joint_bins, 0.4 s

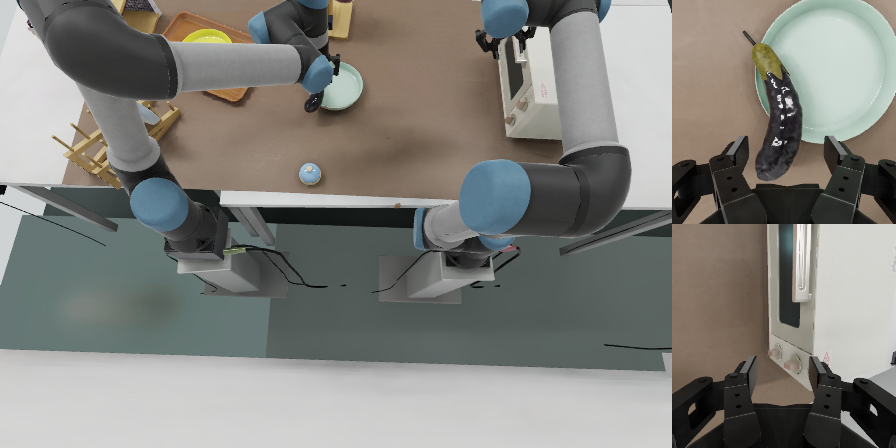R joints -182 -100 97 -88 -120 0, 421 -423 280, -2 -50 -87, -2 -87 50, 45. L joints -232 -75 107 -123 -90 -51, 441 72 119, 0 -1 -100, -1 -100 1, 65. Camera -280 4 1004, 29 0 -96, 3 -100 1

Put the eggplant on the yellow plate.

128 128 128 128 128 128 135 127 143 139 103 129 134 194
